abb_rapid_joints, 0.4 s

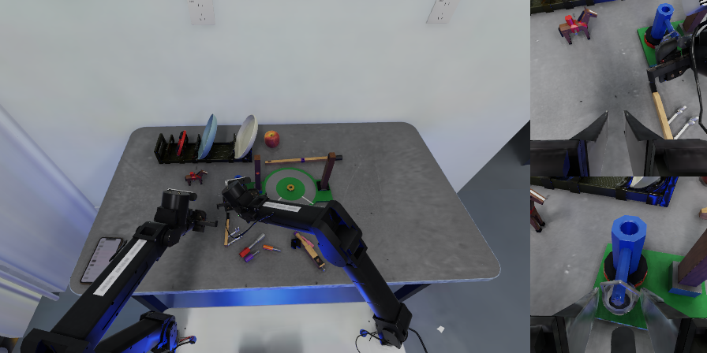R joints 51 136 103 -12 28 27, 447 115 44, 74 18 -64, 22 -98 -2, 41. L joints -13 64 45 -29 -4 0, 311 241 137, 65 -8 -76, -18 -98 -5, 15. Camera -106 49 832, 63 -3 -78, -4 -100 1
T_ROB_R: MoveAbsJ [50.6,136.0,103.1,-12.4,27.9,26.6], vmax, fine, tool0;
T_ROB_R: g_MoveTo 41.2;
T_ROB_L: MoveAbsJ [-12.6,64.1,44.9,-29.2,-4.5,0.1], vmax, fine, tool0;
T_ROB_L: g_MoveTo 15.1;

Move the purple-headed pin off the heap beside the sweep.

T_ROB_R: MoveAbsJ [51.4,124.4,89.8,-12.1,28.1,27.2], vmax, fine, tool0;
T_ROB_R: g_MoveTo 41.5;
T_ROB_L: MoveAbsJ [-22.6,71.6,53.2,-41.2,-6.0,1.9], vmax, fine, tool0;
T_ROB_L: g_MoveTo 12.7;
